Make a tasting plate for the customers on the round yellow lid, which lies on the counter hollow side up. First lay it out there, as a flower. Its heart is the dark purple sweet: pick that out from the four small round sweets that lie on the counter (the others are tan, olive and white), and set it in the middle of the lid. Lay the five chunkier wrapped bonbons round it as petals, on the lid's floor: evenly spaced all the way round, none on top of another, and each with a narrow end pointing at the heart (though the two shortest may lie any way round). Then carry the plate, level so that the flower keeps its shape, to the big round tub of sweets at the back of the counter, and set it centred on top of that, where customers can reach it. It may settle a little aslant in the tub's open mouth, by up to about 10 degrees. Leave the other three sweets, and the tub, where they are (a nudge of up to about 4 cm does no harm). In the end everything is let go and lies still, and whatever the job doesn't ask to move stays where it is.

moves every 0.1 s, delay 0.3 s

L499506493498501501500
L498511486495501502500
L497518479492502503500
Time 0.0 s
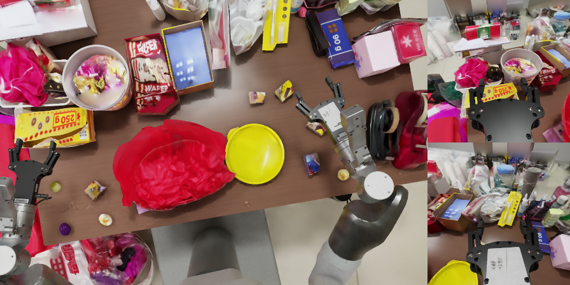C588 R557727293459526587590498543070e572755172 L395728263507527596600501492070e424754143

L497521475491503503500
L495524472490503503500
L495523472490503503500
L495523472490503503494
L496523472490504503494
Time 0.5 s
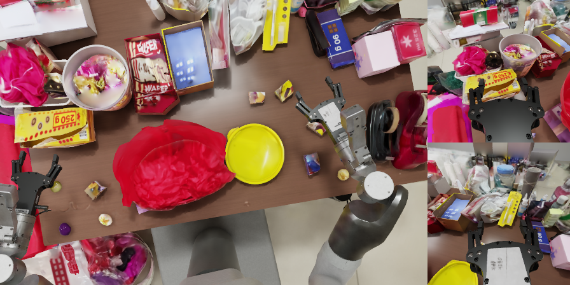C588 R557727293459526587590498543070e572755172 L394737253510540591599504487070e421751134

L496523472490504503495
L495524472490504503500
L495524472490504503500
L495524471490504503500
L495524471490504503500e489478474
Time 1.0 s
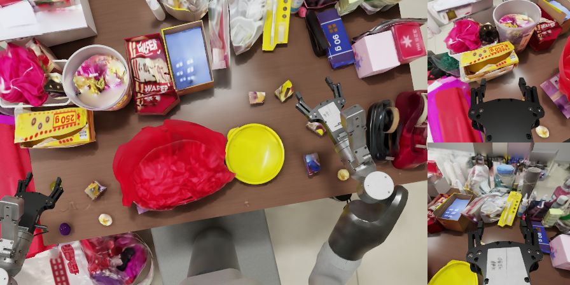C588 R557727293459526587590498543070e572755172 L392748239514555582598507479064e416744121

L495524472490504503500e488475474
L495525471489504503495
L496525471490505502495
L495524471490505501495
L495524471490504501500e488473482
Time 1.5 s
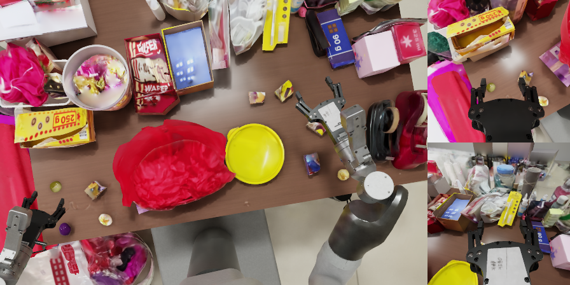C588 R557727293459526587590498543070e572755172 L390760225517569570595507470062e411734110

L495523472490505502500e487470482
L496523471490505502500
L497514482494503501500
L498512486495502500500
L498511486495503500500e490481493
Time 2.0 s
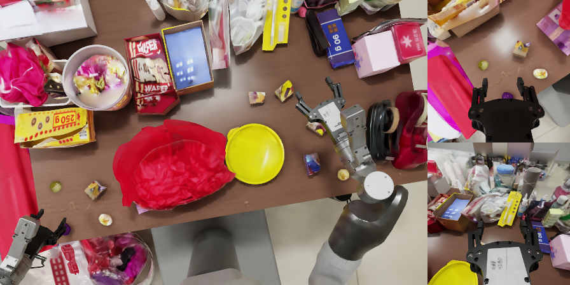C588 R557727293459526587590498543070e572755172 L388771211520580556592504460058e407724103

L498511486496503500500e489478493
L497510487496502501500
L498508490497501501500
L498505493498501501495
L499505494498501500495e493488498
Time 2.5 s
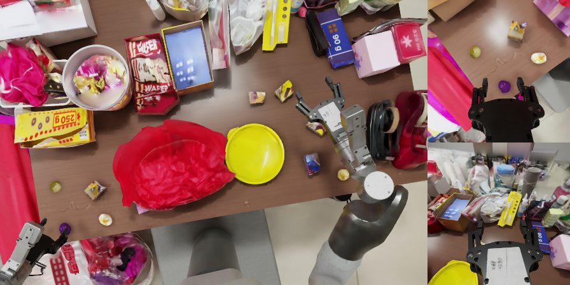C588 R557727293459526587590498543070e572755172 L388777205523584549590501456058e404717100

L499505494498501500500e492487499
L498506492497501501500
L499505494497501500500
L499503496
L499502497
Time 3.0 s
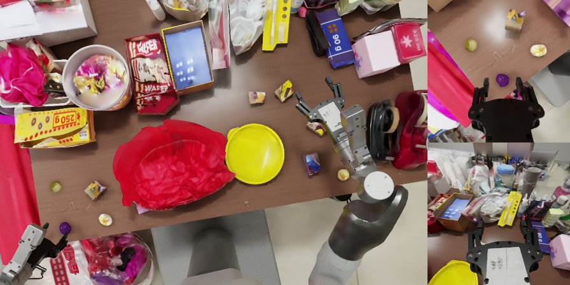C588 R557727293459526587590498543070e572755172 L387779202523586546589501455053e402713099

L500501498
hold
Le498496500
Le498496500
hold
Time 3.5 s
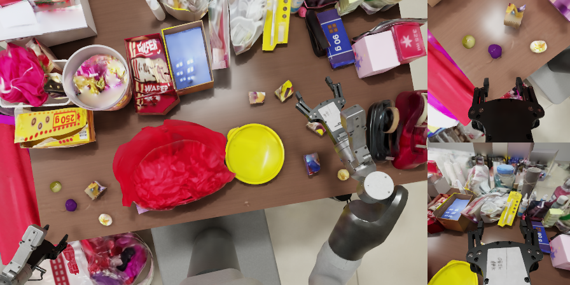C588 R557727293459526587590498543070e572755172 L387780201523586545589500454053e401712099

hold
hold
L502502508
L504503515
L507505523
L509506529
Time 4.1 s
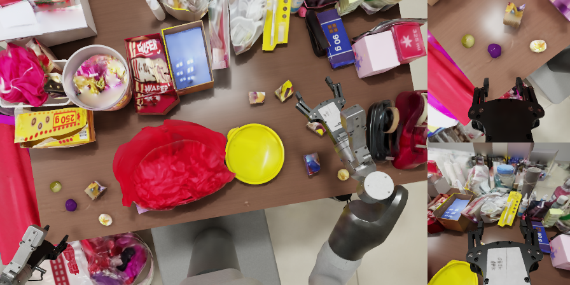C588 R557727293459526587590498543070e572755172 L387780203523587545589500454053e399712101

L510506531
L509506530
L506504518
L504509511
L503515510
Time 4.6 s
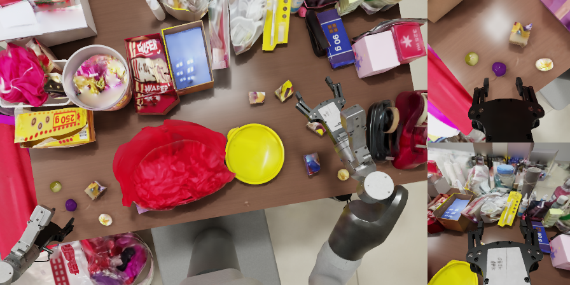C588 R557727293459526587590498543070e572755172 L391783215523587545589500454053e394715108

L503513508
L502512504
L501512501
L501511500
L500509500
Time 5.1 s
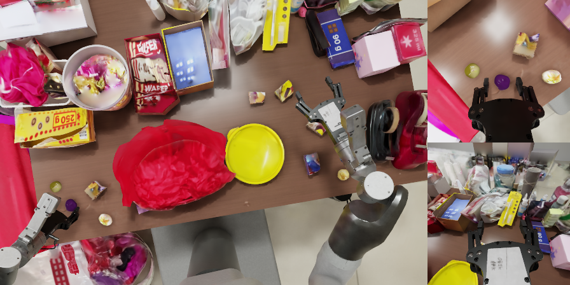C588 R557727293459526587590498543070e572755172 L392788220523586545589500454053e391717113

L500508499
L500505499
L500505499500500500492
L500507500500500500492
L500508500500500500495
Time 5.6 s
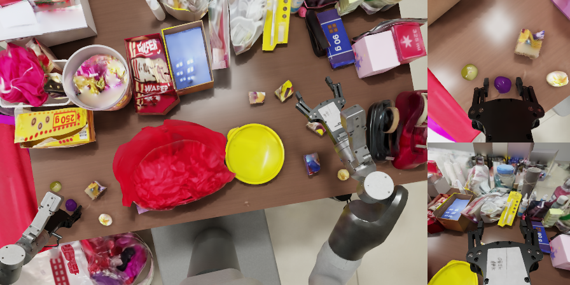C588 R557727293459526587590498543070e572755172 L392792220523586545589500454053e391718114

L500504500500500500460
L500502499500500500460
L500501499500500500467
L500501499499500500467
L500501499499500500467
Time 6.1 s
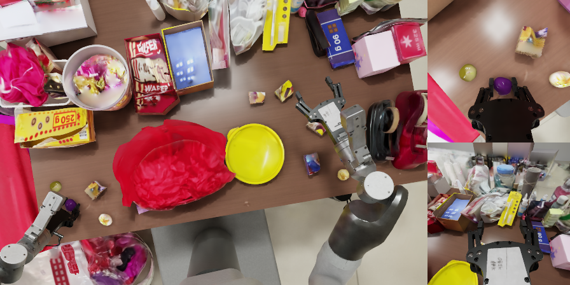C588 R557727293459526587590498543070e572755172 L392794220523586545589501453035e391719115

hold
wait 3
L500492500
L500483500
L500472502
L500466502
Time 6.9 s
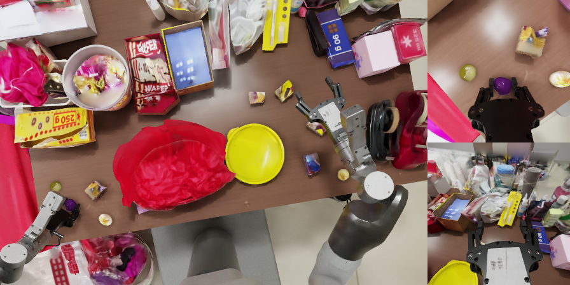C588 R557727293459526587590498543070e572755172 L392794219523587544589500454035e391718114

L505465505
L510466509501502501490
L516470514501505501490
L519474518500506501490
L522477519500506501490
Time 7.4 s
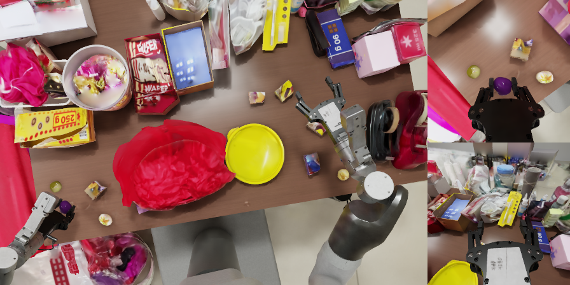C588 R557727293459526587590498543070e572755172 L395779221524587543588499453035e388715115

L523478520500506502490
L523478520500506502490
L523477520500507501490
R502506498497499497500 L524478520501507501490
R504513497494498493500 L524479520501506502490
